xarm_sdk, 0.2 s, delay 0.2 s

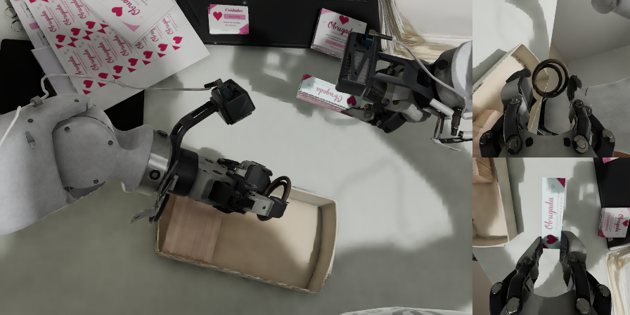R 397 -117 163, 13 44 -89, 95 -30 0, 25. L 266 15 164, -23 -94 -27, -54 -11 84, 50. Camera 153 188 854, 23 -18 -96, -5 -98 18
right.set_servo_cartesian([397.2, -116.8, 163.2, -179.7, -27.2, 72.3])
right.set_gripper_position(178)
left.set_servo_cartesian([266.5, 14.9, 164.5, 107.7, -28.5, -22.2])
left.set_gripper_position(353)

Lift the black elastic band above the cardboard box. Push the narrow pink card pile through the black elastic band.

right.set_servo_cartesian([361.7, -133.6, 170.0, -179.6, -27.1, 82.3])
right.set_gripper_position(99)
left.set_servo_cartesian([275.2, 25.8, 172.2, 99.3, -17.7, -6.1])
left.set_gripper_position(282)
